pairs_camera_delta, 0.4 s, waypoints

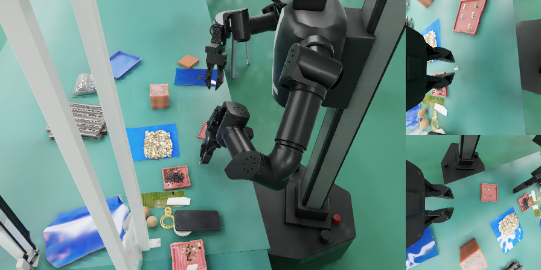R 46 -217 1573, -11 89 43, -95 -23 22, 24. L -3 94 1366, -33 65 68, 3 73 -68, 31. Camera 1083, 0 -69 -73

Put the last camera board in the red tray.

R: position x=+0 y=+0 z=+0 rotation rx=+0.0 ry=-0.1 rz=+0.1 grip=+1 | L: position x=+2 y=+9 z=+8 rotation rx=-0.7 ry=+0.6 rz=+0.8 grip=+1
